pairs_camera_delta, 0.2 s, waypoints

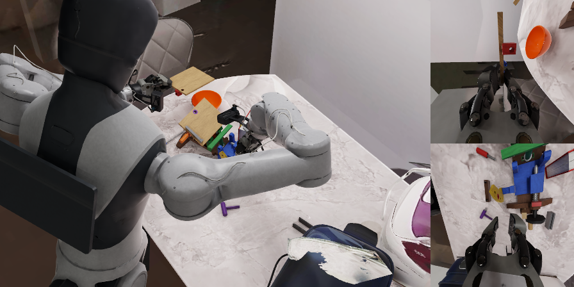R 83 35 1702, -31 51 80, 73 -40 55, 23. L -164 -211 1885, 86 -29 43, -6 77 63, 7. Camera 1398, 0 -69 -72

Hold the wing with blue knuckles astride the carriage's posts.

R: position x=-1 y=-10 z=+0 rotation rx=-1.7 ry=-1.0 rz=+5.5 grip=+1 | L: position x=-1 y=+6 z=-35 rotation rx=-1.5 ry=+0.9 rz=-1.0 grip=-7
